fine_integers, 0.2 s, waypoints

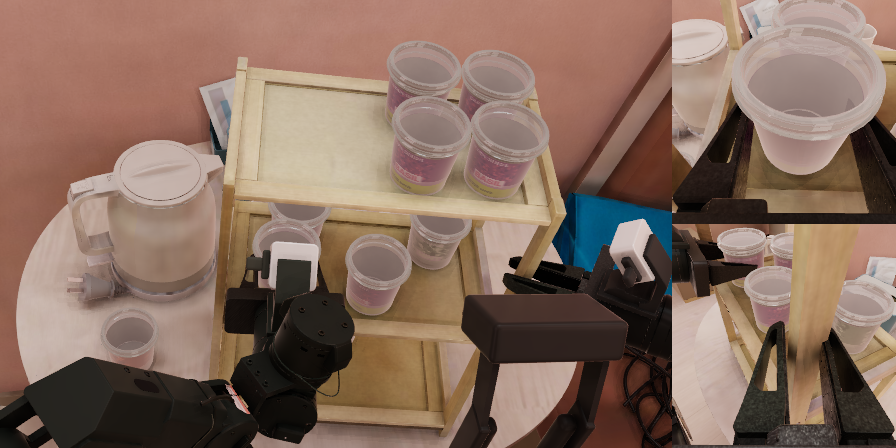R 215 -117 325, 58 80 -13, 81 -59 0, 21. L 281 105 262, 97 -11 -21, -12 -99 0, 57. Camera -250 218 954, 64 -19 -75, -14 -98 13
21477,-11656,32495,-17800,-9086,-15634,2110,28054,10504,26160,23826,-1392,19297,5745

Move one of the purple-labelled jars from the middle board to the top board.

21491,-11671,32497,-17797,-9106,-15646,1218,26847,10415,27150,23498,-2099,19032,4740
